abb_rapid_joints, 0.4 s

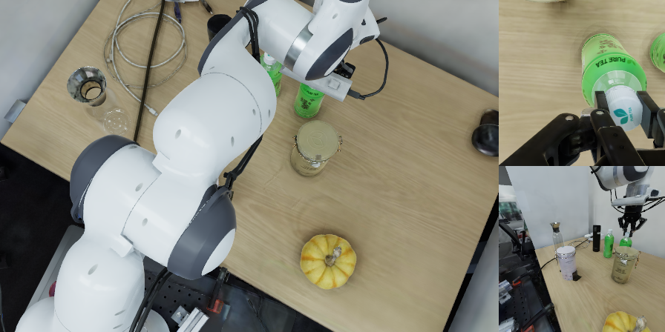R joints -9 32 -6 -91 5 125 -12, 670 -175 199, 0 1 -100, 12 99 1, 29. Camera 181 -193 1230, 23 8 -97, 35 -94 0
MoveAbsJ [-9.3,32.4,-6.4,-91.4,5.3,124.8,-12.1], vmax, fine, tool0;
g_MoveTo 29.4;

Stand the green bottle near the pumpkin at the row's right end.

MoveAbsJ [-9.1,32.8,-6.6,-91.6,4.8,125.4,-12.3], vmax, fine, tool0;
g_MoveTo 69.3;
